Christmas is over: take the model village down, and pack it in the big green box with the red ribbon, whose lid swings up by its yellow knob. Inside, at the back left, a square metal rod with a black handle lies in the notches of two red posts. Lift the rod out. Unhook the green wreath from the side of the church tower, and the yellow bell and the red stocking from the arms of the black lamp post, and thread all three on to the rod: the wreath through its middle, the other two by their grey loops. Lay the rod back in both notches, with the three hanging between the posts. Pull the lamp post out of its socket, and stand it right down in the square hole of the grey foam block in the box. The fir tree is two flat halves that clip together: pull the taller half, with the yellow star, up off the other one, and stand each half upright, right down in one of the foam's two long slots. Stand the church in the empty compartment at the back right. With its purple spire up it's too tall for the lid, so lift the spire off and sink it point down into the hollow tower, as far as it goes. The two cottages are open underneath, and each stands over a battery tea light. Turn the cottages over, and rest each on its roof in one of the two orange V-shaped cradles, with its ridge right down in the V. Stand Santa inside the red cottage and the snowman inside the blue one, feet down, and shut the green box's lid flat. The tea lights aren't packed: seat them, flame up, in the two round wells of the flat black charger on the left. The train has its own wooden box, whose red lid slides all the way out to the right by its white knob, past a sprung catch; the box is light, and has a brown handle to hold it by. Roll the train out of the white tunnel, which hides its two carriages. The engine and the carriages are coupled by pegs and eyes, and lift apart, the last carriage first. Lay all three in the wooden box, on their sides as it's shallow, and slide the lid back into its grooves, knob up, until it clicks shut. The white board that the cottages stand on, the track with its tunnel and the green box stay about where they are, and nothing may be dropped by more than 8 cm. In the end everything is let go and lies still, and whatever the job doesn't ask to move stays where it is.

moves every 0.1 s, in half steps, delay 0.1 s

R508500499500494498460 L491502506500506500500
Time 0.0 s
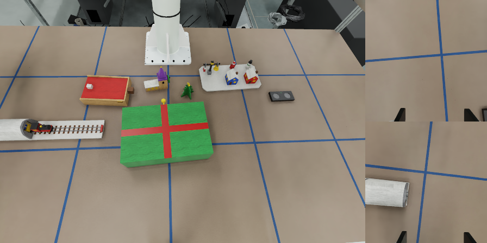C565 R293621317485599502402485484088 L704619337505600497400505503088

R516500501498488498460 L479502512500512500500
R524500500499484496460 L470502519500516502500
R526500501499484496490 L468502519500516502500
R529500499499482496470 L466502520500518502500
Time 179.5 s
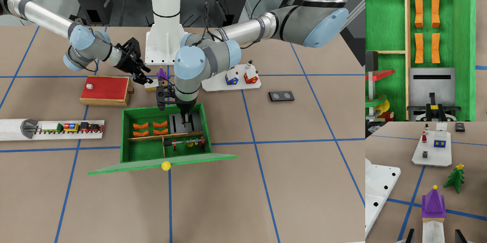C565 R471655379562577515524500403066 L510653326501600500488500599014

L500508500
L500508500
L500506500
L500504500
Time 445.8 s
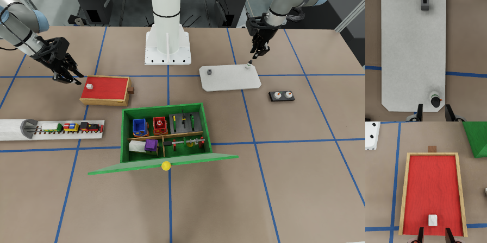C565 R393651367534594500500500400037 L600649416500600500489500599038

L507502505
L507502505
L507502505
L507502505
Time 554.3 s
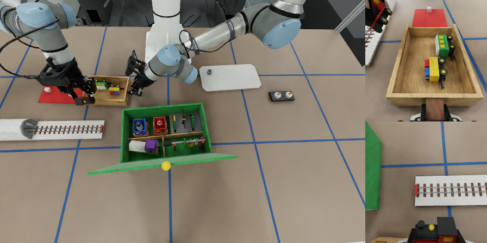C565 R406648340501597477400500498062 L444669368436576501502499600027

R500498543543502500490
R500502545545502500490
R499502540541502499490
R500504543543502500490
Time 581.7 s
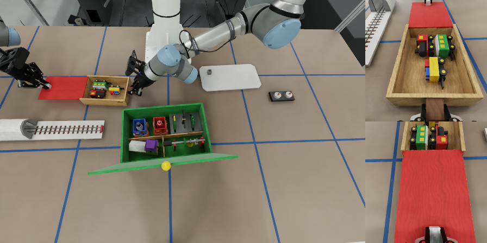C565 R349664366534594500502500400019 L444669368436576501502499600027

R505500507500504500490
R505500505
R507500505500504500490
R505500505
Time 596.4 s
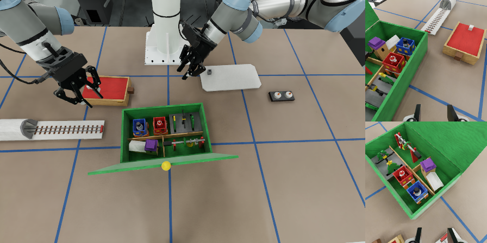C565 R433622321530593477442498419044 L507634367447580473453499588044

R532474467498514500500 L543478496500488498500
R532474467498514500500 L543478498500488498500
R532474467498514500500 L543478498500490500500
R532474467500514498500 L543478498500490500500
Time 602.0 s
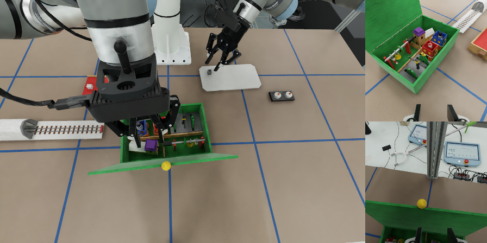C565 R489583274508591459402499479044 L535621365458582462432500574044

R519482485500508498500
R519484487500506498500
R517484487
R516486489500506500500
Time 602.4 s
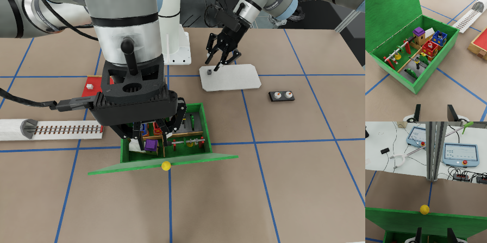C565 R491582273507591459402499482044 L535621365458582462432500574044

R516486489
R516488491
R514488492498504500500
R512488492
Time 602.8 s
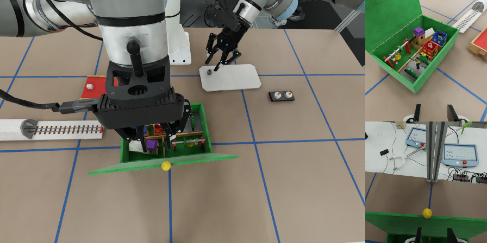C565 R492581271506591459401499483044 L535621365458582462432500574044

R511490494498504500500
R511490494
R511490494
R511490496500504500500
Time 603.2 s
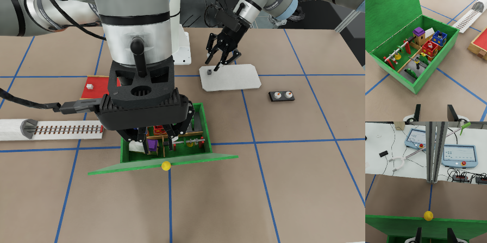C565 R493580270506591458401499485044 L535621365458582462432500574044

R511492496
R509492496
R509492496
R509492496
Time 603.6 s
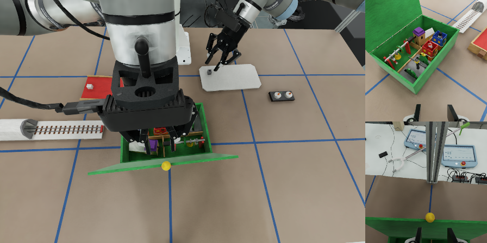C565 R494579270505591458401499486044 L535621365458582462432500574044

R507492495500502498500
R507492495
R509490496
R509490496498502498500
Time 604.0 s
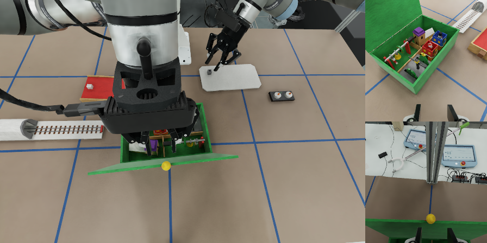C565 R495579269505591458401499487044 L535621365458582462432500574044

R509490498
R507492497
R506494499
R504494499
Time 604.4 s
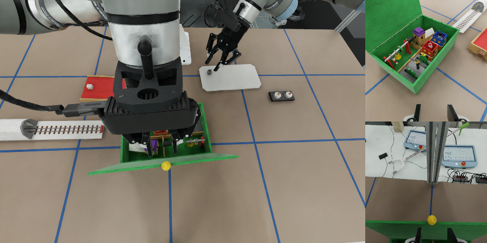C565 R495578269505591458401500487044 L535621365458582462432500574044

R504496501
R504496501
R504496501
hold
hold
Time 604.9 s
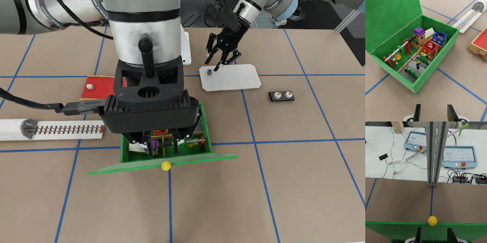C565 R496578269505590458401500487044 L535621365458582462432500574044

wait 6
R499514496
R499524492
R500532488
R501536486
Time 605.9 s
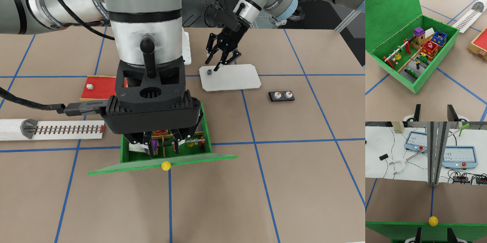C565 R496579268506590458401500487044 L535621365458582462432500574044

R499534486
R499532486
R498530487
R498528487
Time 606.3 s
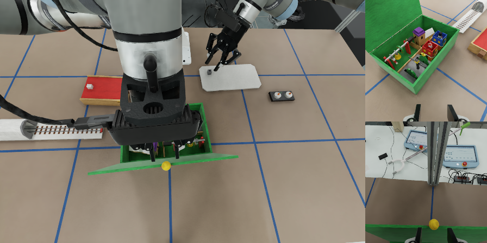C565 R496583267506590458401500487044 L535621365458582462432500574044

R500528488
R500526490
R500524490
R499522492
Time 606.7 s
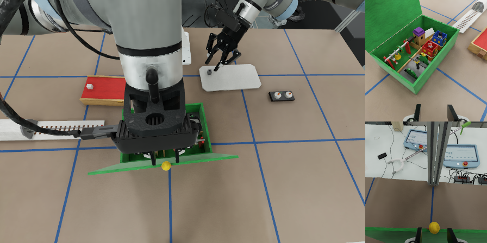C565 R497585265506590458401500487044 L535621365458582462432500574044

R498520491
R498518491
R497516493
R499516494
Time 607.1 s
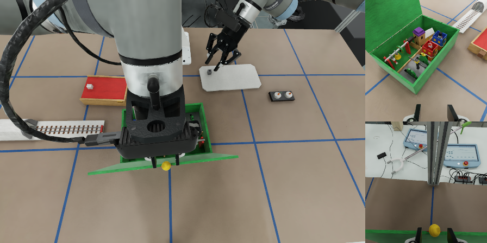C565 R497587265506590458401500487044 L535621365458582462432500574044

R499514494
R499514494
R499512496
R499512496
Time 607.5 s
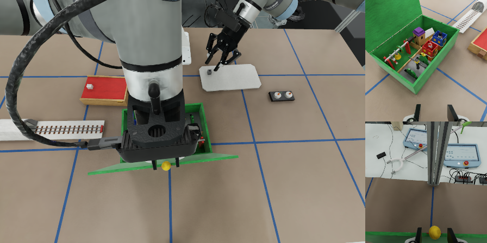C565 R497589264506590458401500487044 L535621365458582462432500574044

R499510496
R497510495
R497510495
R497510495
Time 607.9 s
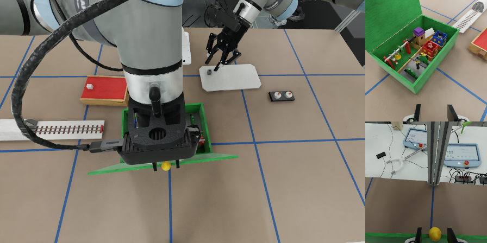C565 R497590263506590458401500487044 L535621365458582462432500574044

R499512496
R499512496
R499512496
R499510496
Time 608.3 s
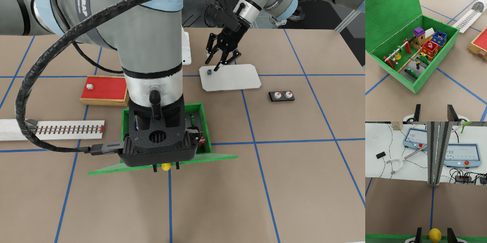C565 R497590263506590458401500487044 L535621365458582462432500574044

R498508498
R498506498
R498506500500502502460
R498504500500502502460
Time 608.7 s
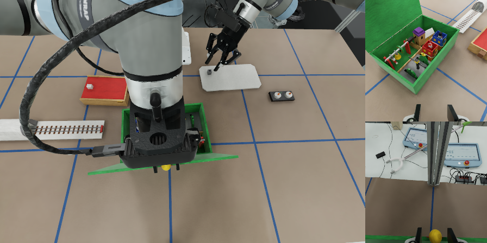C565 R497591263506590458401500487044 L535621365458582462432500574044

R498504500500502502460
hold
R500500500500500500470
R500498500500500500479
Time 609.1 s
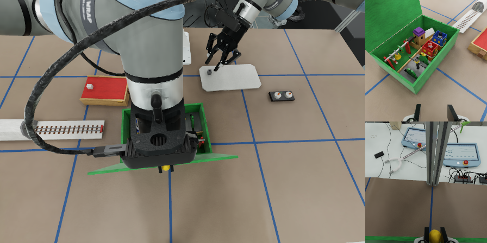C565 R497592263505590457401499488021 L535621365458582462432500574044

R500498500500500500479
R500498500500500500479
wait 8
R498496512
R498494522
R496490534
R495490540
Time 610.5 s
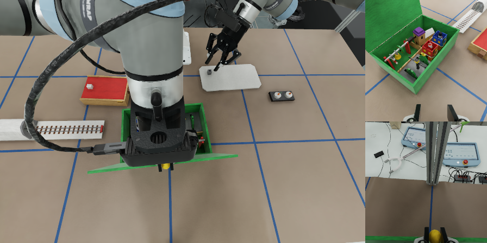C565 R496591264504591458401499488021 L535621365458582462432500574044

R495490540
R494490542
R494492544
R494492546
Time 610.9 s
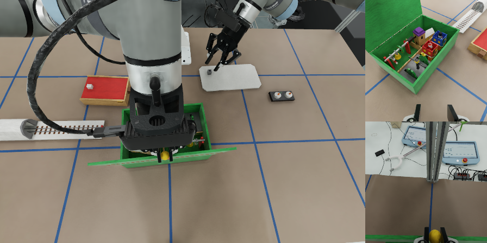C565 R496590269504591458401499488021 L535621365458582462432500574044

R495492548
R495494548
R495494548
R495494548
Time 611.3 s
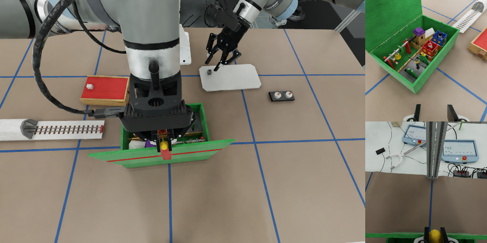C565 R495590275504591458401499488021 L535621365458582462432500574044

R495494538
R495496538
R495498538
R494500542
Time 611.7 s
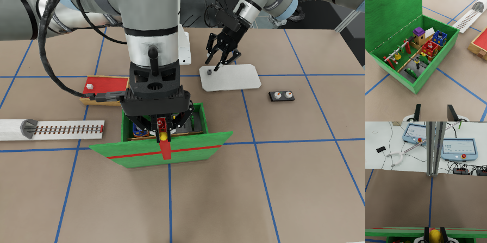C565 R494589280504591458401499488021 L535621365458582462432500574044

R496500546
R495502548
R495502548
R495502550
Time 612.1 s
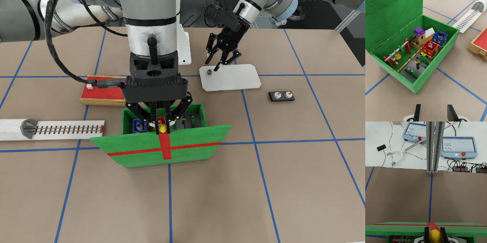C565 R494590285504591458401499488021 L535621365458582462432500574044

R497502538
R497504538
R497506538
R496508542
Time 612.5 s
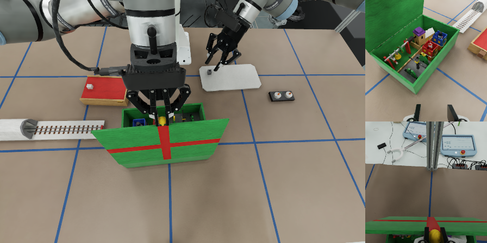C565 R493590290504591458401499488021 L535621365458582462432500574044

R496510546
R495512548
R495512548
R495512548
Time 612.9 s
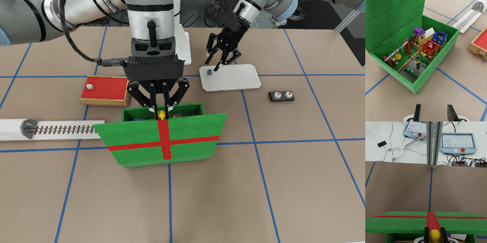C565 R492592296504591458401499488021 L535621365458582462432500574044

R497510538
R497512538
R497514538
R496516542
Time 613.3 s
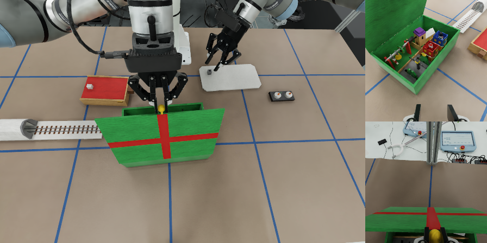C565 R492593300504590458401499488021 L535621365458582462432500574044

R496518544
R496520546
R496522546
R495522548
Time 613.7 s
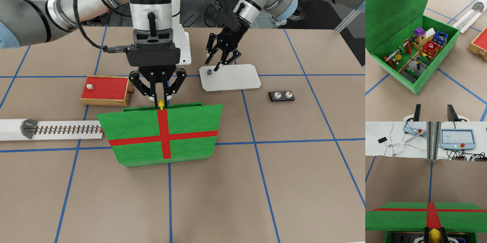C565 R491595305504590457401499488021 L535621365458582462432500574044

R497518538
R497520538
R497522536
R497526538
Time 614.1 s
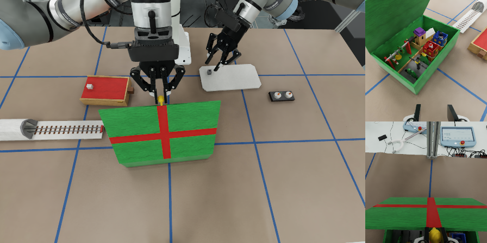C565 R491597310504590457401499488021 L535621365458582462432500574044

R497528540
R496530542
R496532544
R496532544
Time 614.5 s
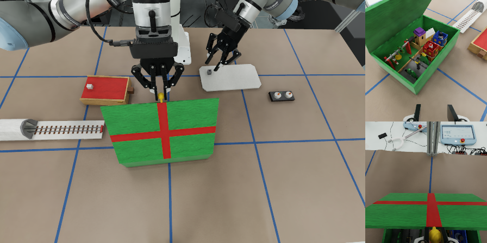C565 R490600314505590457401499488021 L535621365458582462432500574044

R495528536
R496528534
R496530534
R495534536
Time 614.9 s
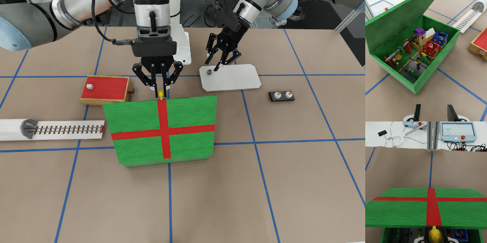C565 R490603318504590457401499488021 L535621365458582462432500574044

R495536536
R495538536
R495538536
R495540536
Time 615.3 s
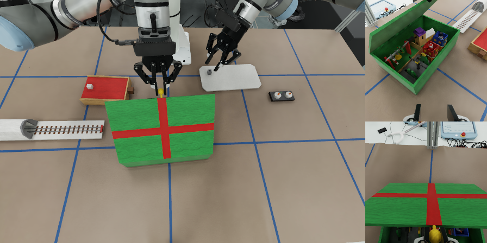C565 R489607323505590457401499488021 L535621365458582462432500574044

R497532530
R497534528
R495536528
R495538528
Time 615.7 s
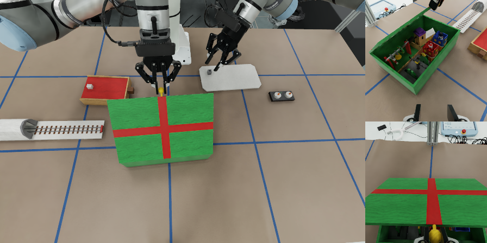C565 R489610326505590457401499488021 L535621365458582462432500574044

R495542528
R495542530
R495544530
R495544530
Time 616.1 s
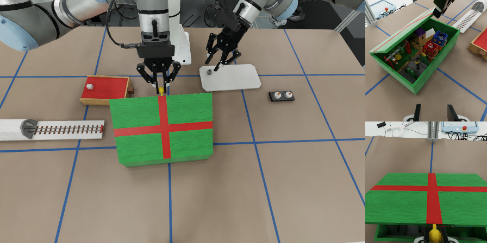C565 R489615330505590458401499488021 L535621365458582462432500574044

R496536524
R496536522
R496538520
R496542522
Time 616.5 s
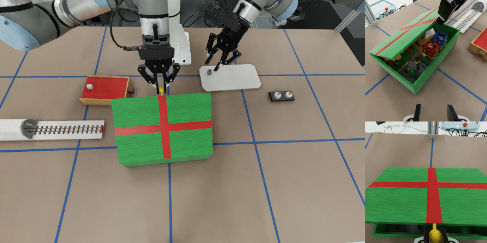C565 R488619332505590457401499488021 L535621365458582462432500574044

R496546522
R496548522
R496550522
R496550522
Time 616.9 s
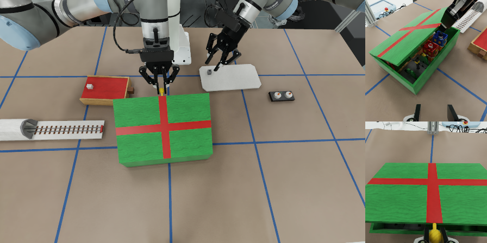C565 R488624335505590458401500488021 L535621365458582462432500574044

R495540517
R495540515
R495542513
R495546515
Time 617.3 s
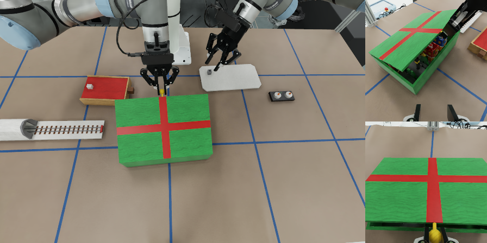C565 R488628337505590457401500488021 L535621365458582462432500574044

R495550515
R495552513
R495552513
R495550513
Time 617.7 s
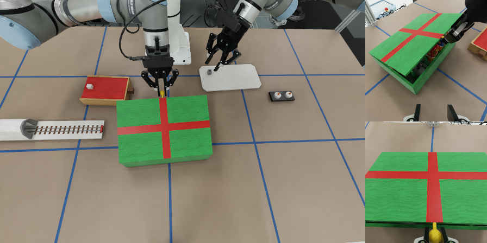C565 R488634339505590458401500488021 L535621365458582462432500574044

R496538509
R497536508
R497536506
R497536506
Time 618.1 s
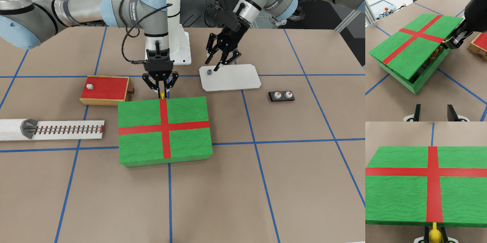C565 R487638340505590458401500488021 L535621365458582462432500574044

R497536504
R497534504
R498532502
R496528501
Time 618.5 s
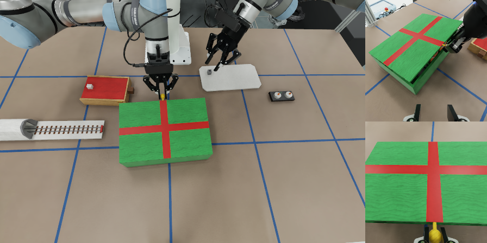C565 R487642341505590458401500488021 L535621365458582462432500574044

R496524501
R496522499
R496520499
R496520499
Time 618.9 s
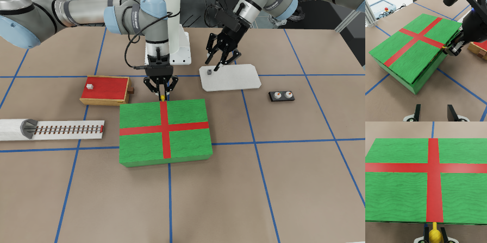C565 R487644341505590458401500488021 L535621365458582462432500574044

R496518499
R496518499
R496516499
R498516498
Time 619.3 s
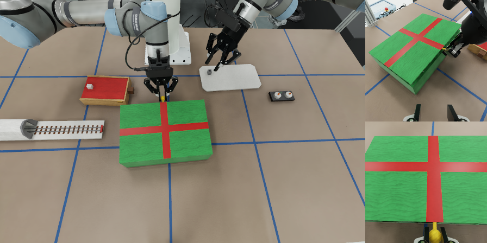C565 R487646341505590458401500488021 L535621365458582462432500574044

R498516498
R498514498
R498514500
R498512500
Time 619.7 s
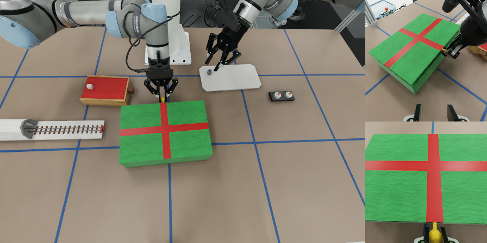C565 R487647341505590458401499488021 L535621365458582462432500574044

R496512499
R496512499
R496512499
R498512500
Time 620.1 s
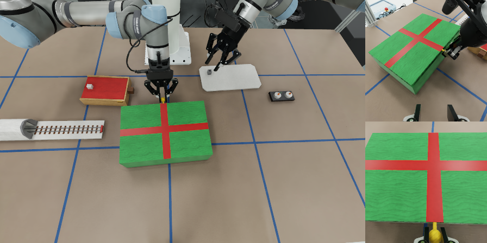C565 R487648341505590458401500488021 L535621365458582462432500574044

R496512499
R496512499
R496512499
R496510499
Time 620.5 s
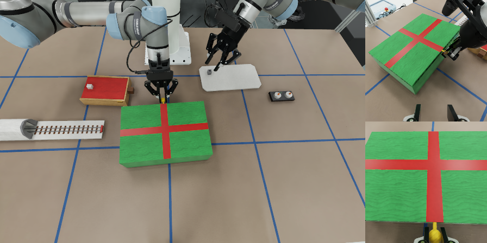C565 R487649341505590458401500488021 L535621365458582462432500574044

R496508499
R496506497500500500523
R496506497500500500523
R498504498500500500523
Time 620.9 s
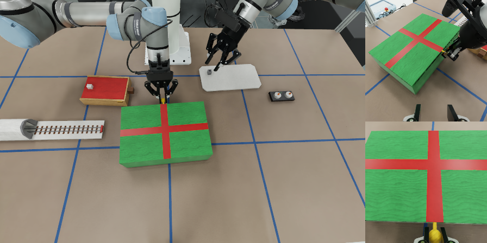C565 R487650341505590458401500488021 L535621365458582462432500574044

R498504500500500500523
R496504499500500500516
R496504499
R498504500
